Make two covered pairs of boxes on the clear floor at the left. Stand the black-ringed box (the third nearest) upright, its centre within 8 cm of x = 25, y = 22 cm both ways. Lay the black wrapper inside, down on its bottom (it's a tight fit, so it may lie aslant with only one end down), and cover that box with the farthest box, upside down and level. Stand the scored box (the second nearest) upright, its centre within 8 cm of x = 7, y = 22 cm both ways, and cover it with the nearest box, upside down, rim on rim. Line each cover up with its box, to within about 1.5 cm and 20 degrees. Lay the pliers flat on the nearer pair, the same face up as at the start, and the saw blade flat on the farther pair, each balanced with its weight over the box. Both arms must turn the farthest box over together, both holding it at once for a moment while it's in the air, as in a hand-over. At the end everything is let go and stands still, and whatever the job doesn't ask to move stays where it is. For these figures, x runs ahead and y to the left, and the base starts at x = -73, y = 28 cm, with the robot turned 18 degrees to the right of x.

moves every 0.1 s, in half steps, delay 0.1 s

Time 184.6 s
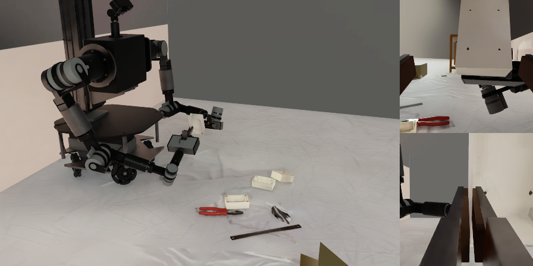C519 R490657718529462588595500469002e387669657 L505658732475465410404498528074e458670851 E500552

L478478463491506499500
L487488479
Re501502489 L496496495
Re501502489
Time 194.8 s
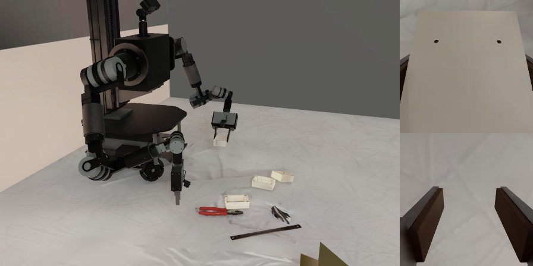C519 R479709617500600499496499400036e402663599 L532690752481571432403499526067e513657878 E500552

B518511504
B518510504
B518510504
B518510504
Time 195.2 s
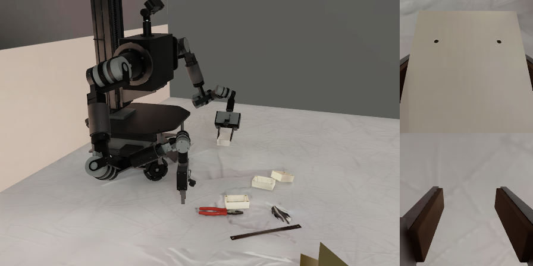C519 R485709618500600499497499400036e408663600 L537690755482571432403499525067e517657880 E500552

B517511504
B517511503
B517511503
B518511504
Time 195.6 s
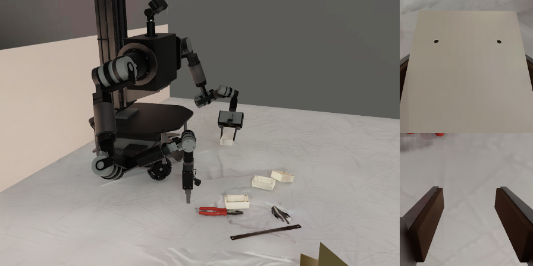C519 R490709620500600499498499400036e414663602 L541690757482571431403499525067e521657882 E500552

B518511504
B518511504
B518511504
B518510504
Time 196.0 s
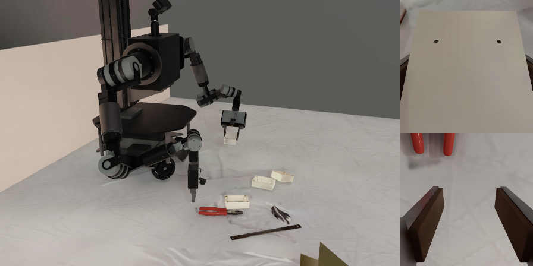C519 R496709622500600499498499400036e419663603 L546690759483571431403499524067e525657885 E500552

B518510504
B518510504
B518511504
B518511504
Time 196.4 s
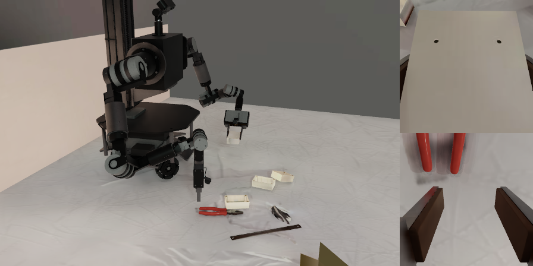C519 R502709624500600499499499400036e425663604 L551690761483571431403499523067e529657887 E500552

B518511503
B518511503
B518511504
B518511504
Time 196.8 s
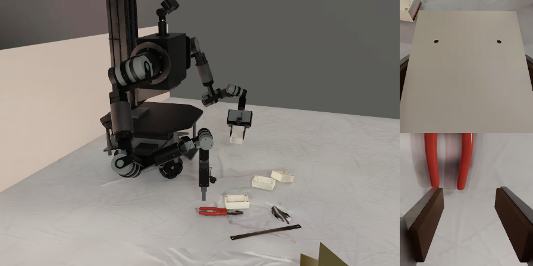C519 R507709626500600499500499400036e431663606 L556690763483571431403499523067e533657889 E500552

B518510504
B518510504
B518510504
B518511504
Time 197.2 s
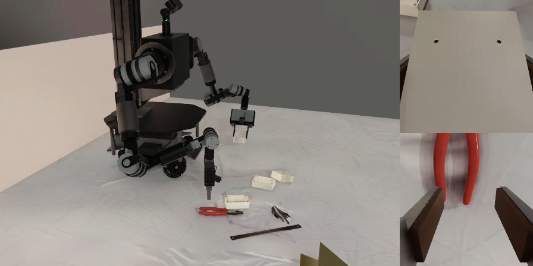C519 R513709628500600499500499400036e437663607 L561690766484571431402499522067e537657891 E500552

B518511504
B518511504
B518511504
B518511504
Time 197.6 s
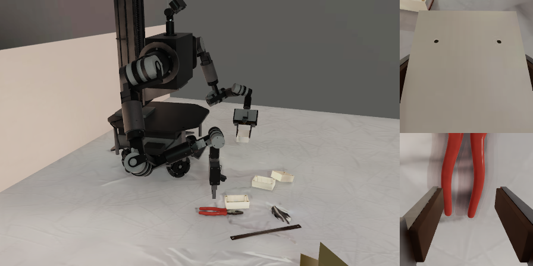C519 R519709630500600499501499400036e443663609 L565690768484571431402499521067e541657893 E500552

B518510503
B518510503
B518510504
B518511504
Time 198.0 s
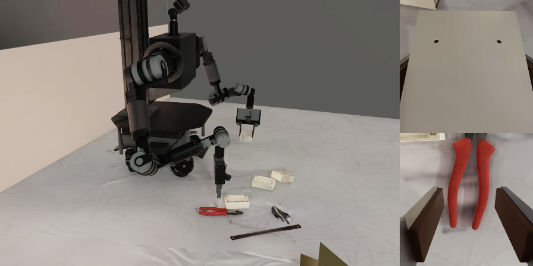C519 R524709632500600499502499400036e448663610 L570690770485571431402499521067e545657895 E500552

B518511504
B518511504
B518511504
B518511504
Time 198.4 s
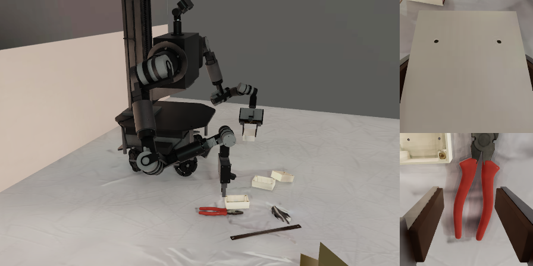C519 R530709634500600499502499400036e454663612 L575690773485571431402499520067e549657897 E500552

B518511504
B518510504
B518510503
B518510504
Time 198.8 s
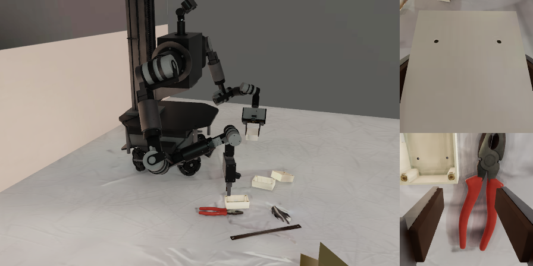C519 R536709636500600499503499400036e460663614 L580690775486571431402499519067e552657900 E500552

B517511504
B517511504
B518511504
B518511504
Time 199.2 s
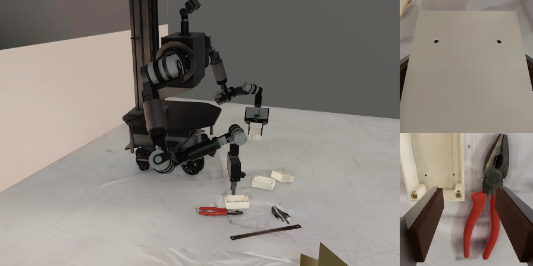C519 R541709638500600499504499400036e466663615 L584690778486571431402499519067e556657902 E500552

B518510504
B518510504
B518510504
B518511503
